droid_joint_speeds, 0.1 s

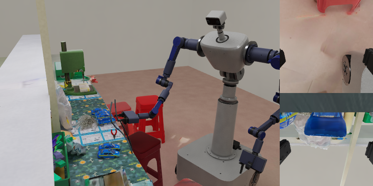R joints -41 79 60 -56 -107 48 -48, 782 -425 34, 94 -32 9, 32 95 1, 82. L joints 74 90 -78 -82 10 45 -18, 337 412 -208, 34 -1 -94, 1 -100 2, 82. Base. Camera 1735 988 857, -60 -72 -34, -77 64 0

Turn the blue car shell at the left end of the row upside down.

[-0.18, -0.06, 0.09, -0.42, 0.14, -0.09, -0.30, 0.00, 0.00, 0.00, 0.00, 0.00, 0.00, 0.00, 0.00, 0.00, 0.000, 0.000, 0.00]
